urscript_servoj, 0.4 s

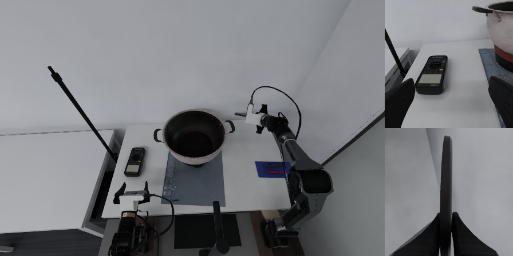R joints -1 97 -81 3 28 -84, 493 -302 241, 78 -1 -62, 61 -17 77, 10. L joints 0 0 1 5 16 -4, 181 308 157, 98 5 -21, 4 -100 -7, 88. Camera -122 44 891, 65 0 -76, -3 -100 -2
servoj([-0.0161, 1.6986, -1.4101, 0.0533, 0.4846, -1.4648]) # right
rq_move(226) # right
servoj([-0.0024, 0.0070, 0.0121, 0.0914, 0.2726, -0.0779]) # left
rq_move(0) # left

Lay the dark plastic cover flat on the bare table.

servoj([-0.0288, 1.7510, -1.2270, -0.0286, 0.1965, -1.5225]) # right
rq_move(255) # right
